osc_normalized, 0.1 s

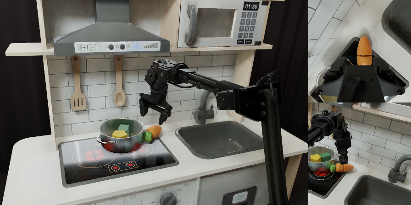R 420 43 76, 29 -5 -96, -78 -59 -20, 49. Camera -188 336 384, 84 -40 -37, -42 -91 4

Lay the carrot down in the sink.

[0.006, -0.014, -0.012, 0.018, 0.010, -0.015, -0.91]
